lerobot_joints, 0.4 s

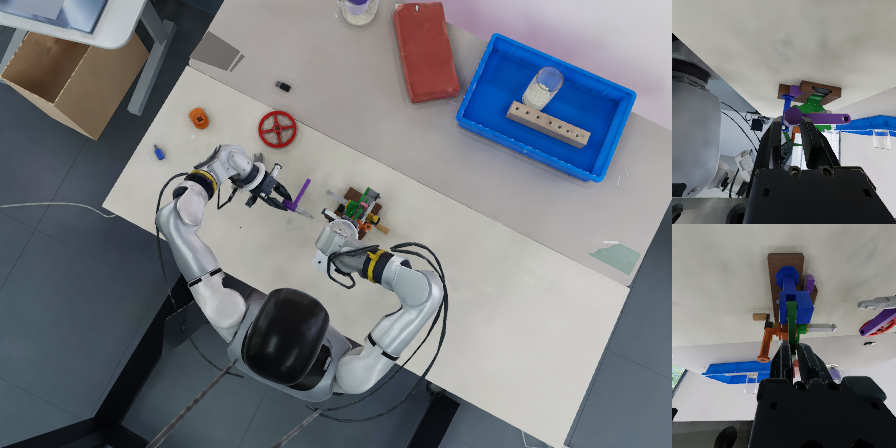R joints -117 -38 100 -21 -3 15 68, 274 -7 148, 41 -4 -91, 15 99 2, 7. L joints -97 70 -132 20 101 26 68, 268 147 107, -12 -73 -67, 99 -4 -13, 18. Camera 49 -72 1468, 16 7 -98, 40 -91 0
{"right_j1.pos": -116.5, "right_j2.pos": -37.7, "right_j3.pos": 100.4, "right_j4.pos": -21.5, "right_j5.pos": -3.0, "right_j6.pos": 14.9, "right_j7.pos": 67.8, "right_grip.pos": 8, "left_j1.pos": -97.0, "left_j2.pos": 69.7, "left_j3.pos": -131.9, "left_j4.pos": 20.3, "left_j5.pos": 101.4, "left_j6.pos": 25.5, "left_j7.pos": 68.4, "left_grip.pos": 22}

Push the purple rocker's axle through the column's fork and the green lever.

{"right_j1.pos": -116.5, "right_j2.pos": -37.7, "right_j3.pos": 100.4, "right_j4.pos": -21.5, "right_j5.pos": -3.0, "right_j6.pos": 14.9, "right_j7.pos": 67.8, "right_grip.pos": 0, "left_j1.pos": -102.0, "left_j2.pos": 67.9, "left_j3.pos": -131.8, "left_j4.pos": 12.0, "left_j5.pos": 102.8, "left_j6.pos": 20.4, "left_j7.pos": 62.8, "left_grip.pos": 0}
